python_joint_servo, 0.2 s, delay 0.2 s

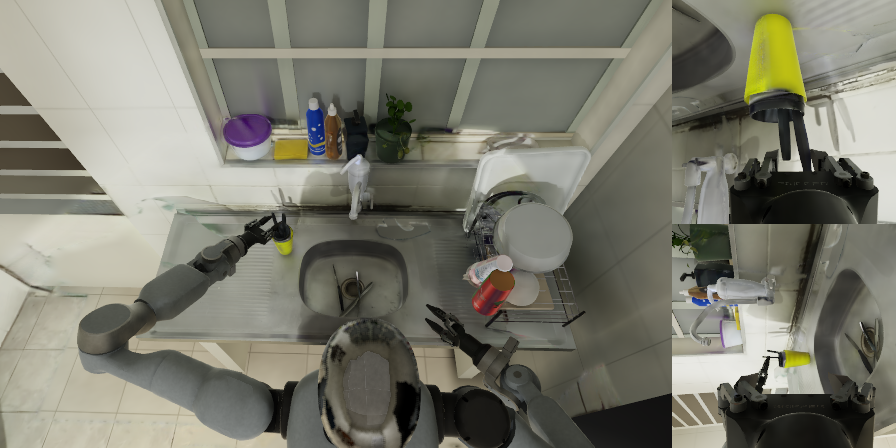R joints -143 35 62 128 125 -25 -22, 303 -205 193, 69 70 -17, -12 -12 -99, 85. L joints -32 -17 102 -95 96 12 -7, 630 285 176, 79 -49 -37, 54 84 3, 39. Camera -101 30 1287, 54 3 -84, 3 -100 -2
right.servo_j([-2.487, 0.613, 1.081, 2.241, 2.182, -0.440, -0.386])
right.gripper.move(0.085)
left.servo_j([-0.556, -0.289, 1.784, -1.656, 1.672, 0.213, -0.114])
left.gripper.move(0.039)

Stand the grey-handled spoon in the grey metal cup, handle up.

right.gripper.move(0.086)
left.servo_j([-0.566, -0.260, 1.786, -1.675, 1.687, 0.204, -0.120])
left.gripper.move(0.040)
